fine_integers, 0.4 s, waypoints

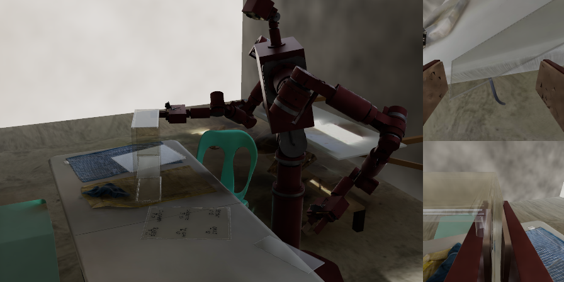R 581 -148 303, 100 10 -1, 10 -100 0, 3. L -24 413 65, 63 62 -47, 44 -78 -44, 62. Base. Head 22 60. Camera 295 1954 951, 2 -94 -34, -100 -2 0
58117,-14820,30347,-21809,-1081,-21614,256,-2435,41300,6489,-22413,-2876,-10793,6245,0,0,0,3914,10500

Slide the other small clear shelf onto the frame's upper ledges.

58131,-14807,30354,-21796,-1088,-21615,0,-3284,42480,5343,-20888,762,-10372,5685,-8,0,-2,3907,10493
